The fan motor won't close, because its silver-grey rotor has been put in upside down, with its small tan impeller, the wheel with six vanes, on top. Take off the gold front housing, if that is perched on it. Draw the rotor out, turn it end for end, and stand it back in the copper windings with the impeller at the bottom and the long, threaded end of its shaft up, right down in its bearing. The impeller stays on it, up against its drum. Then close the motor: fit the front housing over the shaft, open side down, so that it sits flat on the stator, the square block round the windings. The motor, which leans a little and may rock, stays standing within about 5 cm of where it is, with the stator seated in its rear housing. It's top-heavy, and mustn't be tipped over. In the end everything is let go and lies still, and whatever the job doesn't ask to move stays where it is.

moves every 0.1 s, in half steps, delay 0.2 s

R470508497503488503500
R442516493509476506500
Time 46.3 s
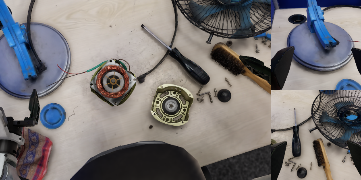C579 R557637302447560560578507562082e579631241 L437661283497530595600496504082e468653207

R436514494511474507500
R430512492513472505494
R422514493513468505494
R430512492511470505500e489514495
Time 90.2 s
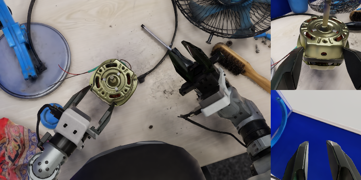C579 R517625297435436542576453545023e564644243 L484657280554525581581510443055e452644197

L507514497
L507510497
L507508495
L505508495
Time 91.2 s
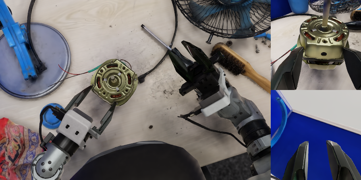C579 R517625297435436542576453545023e564644243 L484659280554523581582510443055e453644197

L500504498
hold
hold
hold
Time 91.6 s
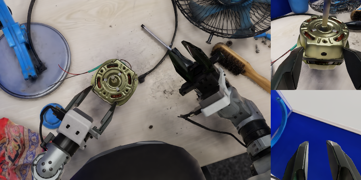C579 R517625297435436542576453545023e564644243 L484659280554523581582510443055e453644197

L500500500
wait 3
L500500500500500500516
L500500500500500500516
L500494502504500501512
L499488504508498500500
L499490504
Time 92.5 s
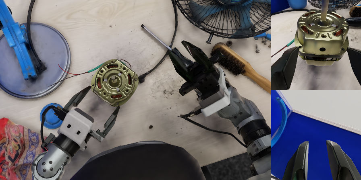C579 R517625297435436542576453545023e564644243 L485661280554526580581508442070e453644197

L499494504
hold
L489490485
L479482467
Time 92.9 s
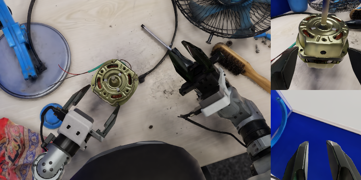C579 R517625297435436542576453545023e564644243 L485660280554524581582510443070e453644196

L474474461
L478470468
L481474477
L489480487
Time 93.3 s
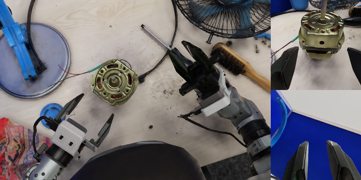C579 R517625297435436542576453545023e564644243 L481658274553525581582510444070e452641192

L490484490
L492486488
L491488486
L491486486
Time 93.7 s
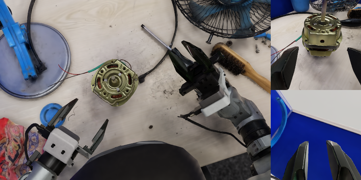C579 R517625297435436542576453545023e564644243 L478656271553524581582510444070e452638188

L490488488
L490488488
L494490490
L497492493
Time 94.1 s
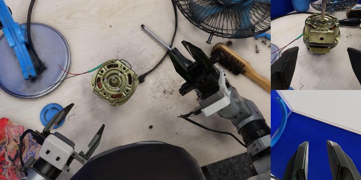C579 R517625297435436542576453545023e564644243 L477655269553524581582510444070e452636186

L498494498
L500496500
hold
hold
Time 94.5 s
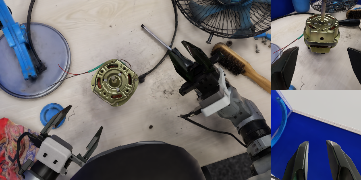C579 R517625297435436542576453545023e564644243 L476654268553523582582510444070e452635185

hold
hold
hold
hold
hold
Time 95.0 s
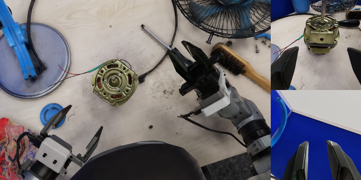C579 R517625297435436542576453545023e564644243 L477653268553523581582510444070e452635185

hold
hold
hold
hold
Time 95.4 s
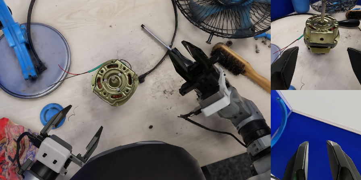C579 R517625297435436542576453545023e564644243 L477654268553523581582510444070e452635185

hold
hold
hold
hold
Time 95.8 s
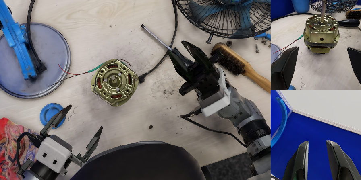C579 R517625297435436542576453545023e564644243 L477654268553523581582510444070e452635185

hold
hold
hold
hold
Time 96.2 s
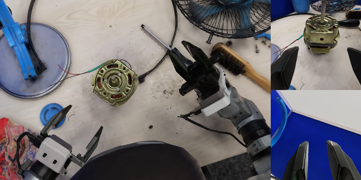C579 R517625297435436542576453545023e564644243 L477654268553523581582510444070e452635185

done
